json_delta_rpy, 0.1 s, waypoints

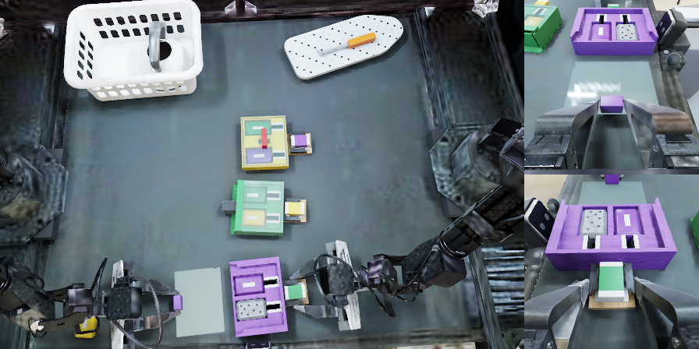R -217 -77 17, -3 84 -54, 100 4 -1, 46. L -225 152 23, 3 -82 -57, -100 -5 1, 26. Camera -279 -7 831, 34 -2 -94, -6 -100 0

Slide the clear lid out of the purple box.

{"right": {"position": {"x": 0.2, "y": -0.1, "z": 0.0}, "rotation": {"roll": 0.6, "pitch": 0.1, "yaw": 0.4}, "grip": 0.10}, "left": {"position": {"x": 0.7, "y": 0.4, "z": -0.6}, "rotation": {"roll": -0.4, "pitch": 0.2, "yaw": -0.2}, "grip": 0.00}}
